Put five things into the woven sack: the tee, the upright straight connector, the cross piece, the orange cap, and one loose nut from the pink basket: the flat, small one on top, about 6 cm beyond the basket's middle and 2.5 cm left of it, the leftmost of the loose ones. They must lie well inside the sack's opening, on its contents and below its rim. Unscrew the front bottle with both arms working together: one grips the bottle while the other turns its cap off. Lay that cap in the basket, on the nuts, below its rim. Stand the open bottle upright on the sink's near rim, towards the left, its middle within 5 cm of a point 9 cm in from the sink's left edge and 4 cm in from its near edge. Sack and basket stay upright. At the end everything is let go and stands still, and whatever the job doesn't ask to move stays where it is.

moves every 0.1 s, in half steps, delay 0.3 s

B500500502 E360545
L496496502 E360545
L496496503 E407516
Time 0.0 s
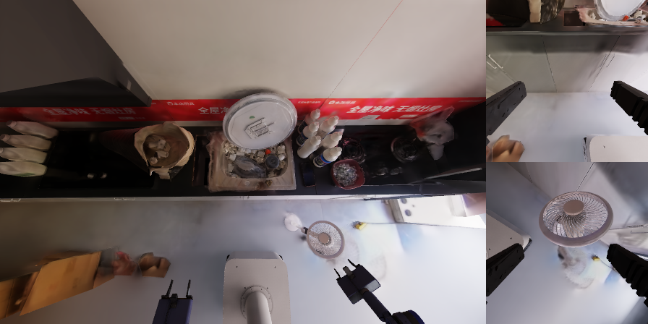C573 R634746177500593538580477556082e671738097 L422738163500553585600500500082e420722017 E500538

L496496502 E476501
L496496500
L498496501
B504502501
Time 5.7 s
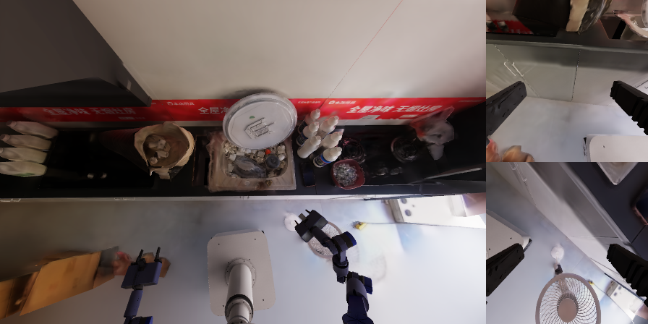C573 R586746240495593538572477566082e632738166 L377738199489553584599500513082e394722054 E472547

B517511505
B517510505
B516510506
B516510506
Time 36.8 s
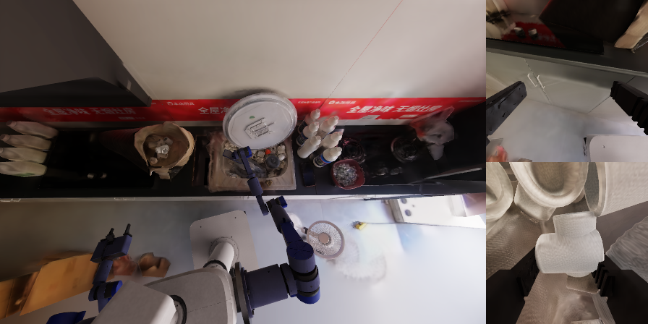C573 R480791345485595527590524463040e535731251 L331737227479553582597500525082e366722085 E472547

R500500500500500500494
R498500500500500500504
hold
hold
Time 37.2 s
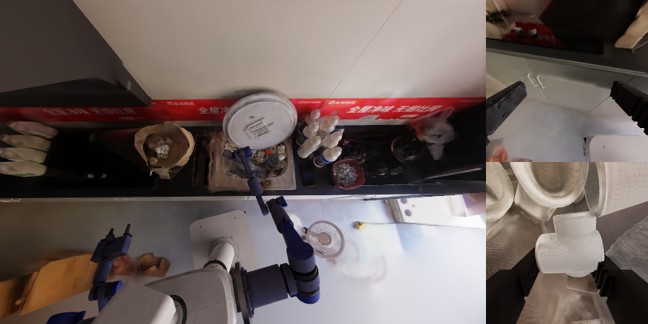C573 R480791345485595527590524463039e535731251 L331737227479553582597500525082e366722085 E472547

hold
R500498498
R499494496
R500486492
R502480489
R503464485
R506452482
R506434480500496500500
R505418476502494500500
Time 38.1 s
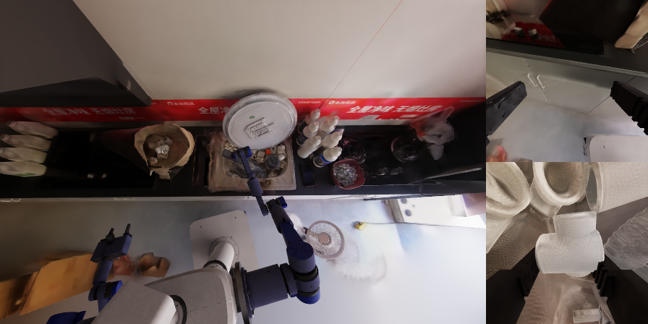C573 R479786344485595527590525464039e535731251 L331737227479553582597500525082e366722085 E472547

R496404474504484499500
R486394475504472499500
R474386475506462499500
R465382475508456498500
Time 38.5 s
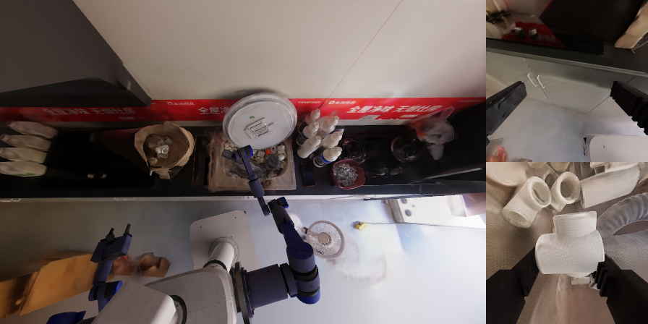C573 R480771338484595527591525468039e537731251 L331737227479553582597500525082e366722085 E472547

R462382476508452498500
R460382477508450498500
R460380477508452498500e474448547
R462380476508452498500e472442546
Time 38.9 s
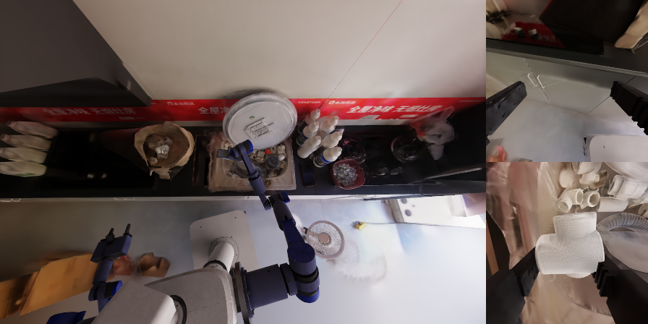C573 R474746333477594525597524498039e538725259 L331737227479553582597500525082e366722085 E472547

R459380475508450500500
R459380475508450500500
R461380474508452498500
R461380474508452498500
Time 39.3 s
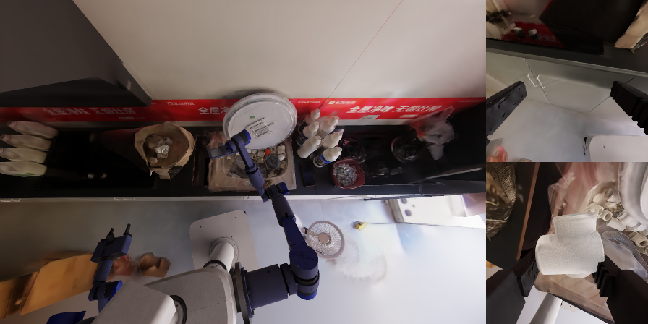C573 R466720327470593520591522536039e533712270 L332737227479553582597500524082e366722085 E472547

R454386478508456498500
R446390482506462499500e472394537
R432398489504472499500e466390529
R423406495504482499500
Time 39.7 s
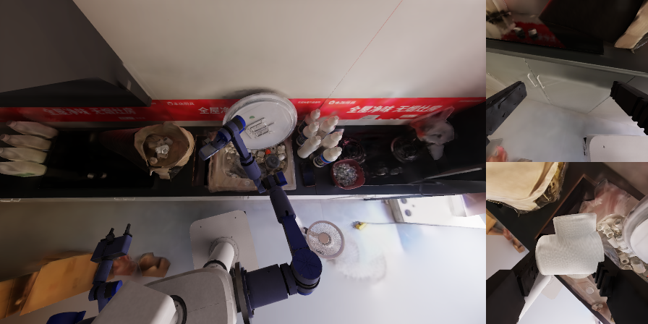C573 R457695322464593513571518568039e527694279 L332737227479553582597500524082e366722085 E472547

R409430490502492500500
R398452487
R397484479
R401510472e447474475
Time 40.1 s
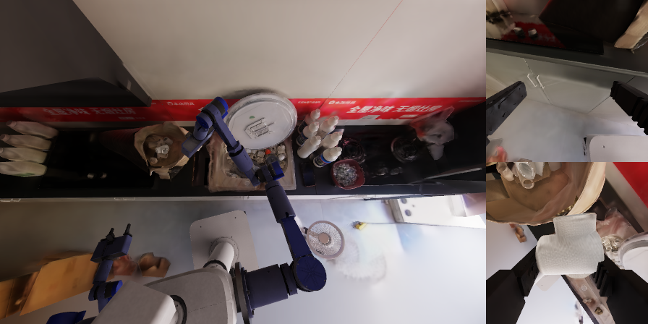C573 R442674319463593509557515581039e517674283 L332737227479553582597500524082e366722085 E472547

R416540474e462500476
R428564482
R447572494
R464574504
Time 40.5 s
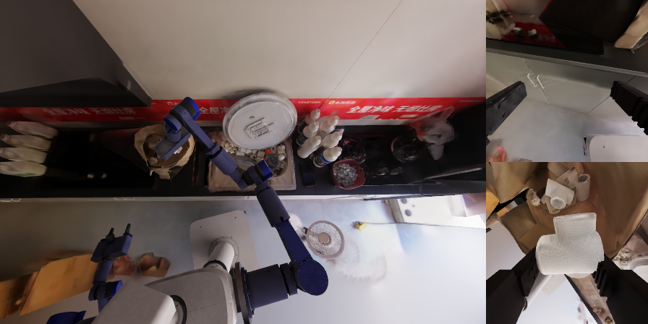C573 R420673315463592509557515581039e504665279 L332737227479553582597500524082e366722085 E472547

R477562507
R485548506
R492530502
R498516500
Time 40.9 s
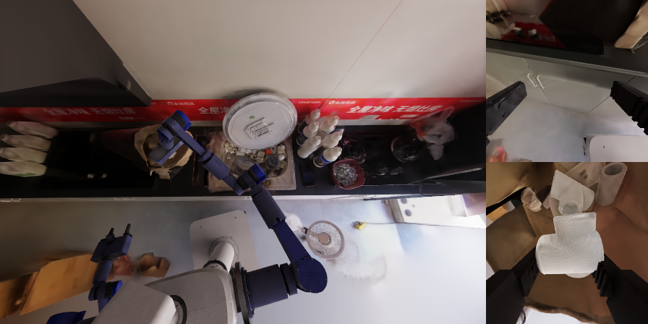C573 R410688315463592509557515581039e500669275 L332737227479553582597500524082e366722085 E472547

R500508500500500500514
R500502500500500500510
hold
hold
